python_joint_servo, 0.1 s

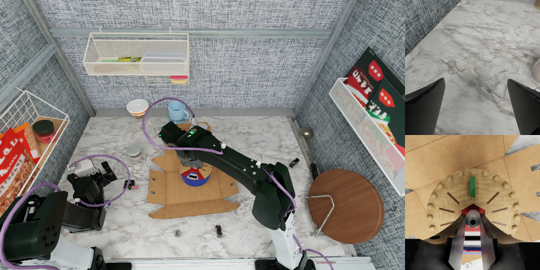R joints 49 120 113 -67 32 57, 341 -5 158, 55 -16 -82, -23 -97 3, 19. L joints 7 91 10 72 -17 -5, 346 399 92, 90 41 -14, 42 -91 4, 85. Camera -76 -17 806, 65 -2 -76, -2 -100 1
right.servo_j([0.860, 2.092, 1.980, -1.172, 0.556, 0.999])
right.gripper.move(0.019)
left.servo_j([0.116, 1.582, 0.180, 1.253, -0.299, -0.081])
left.gripper.move(0.085)

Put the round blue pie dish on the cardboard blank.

right.servo_j([0.956, 2.128, 2.080, -1.203, 0.626, 1.038])
right.gripper.move(0.000)
